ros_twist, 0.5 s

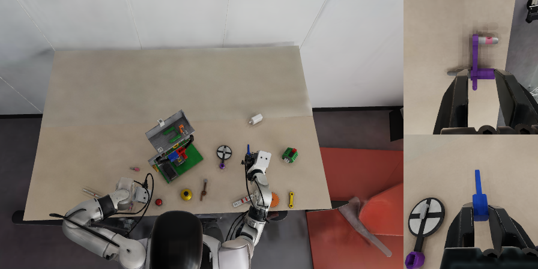R 369 -226 49, 80 13 -59, -7 -95 -31, 13. L 170 243 53, -14 21 -97, -99 3 15, 24. Camera 26 -43 1092, 38 1 -92, 4 -100 1

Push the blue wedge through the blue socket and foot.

right_twist: {linear: {x: -0.077, y: 0.082, z: 0.020}, angular: {x: 0.61, y: 0.18, z: 0.29}}
right_gripper: {position: 0.000}
left_twist: {linear: {x: 0.000, y: 0.000, z: 0.000}, angular: {x: 0.00, y: 0.00, z: 0.00}}
left_gripper: {position: 0.025}
